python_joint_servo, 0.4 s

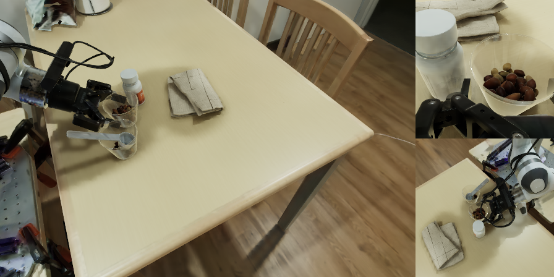R joints -2 23 35 -161 -120 108 -7, 395 81 30, 79 -39 -48, -44 -90 1, 88. Camera 362 -431 495, 31 54 -78, 87 -50 0
arm.servo_j([-0.042, 0.400, 0.617, -2.804, -2.099, 1.877, -0.125])
arm.gripper.move(0.088)

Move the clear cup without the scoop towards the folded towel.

arm.servo_j([-0.061, 0.403, 0.618, -2.802, -2.107, 1.904, -0.118])
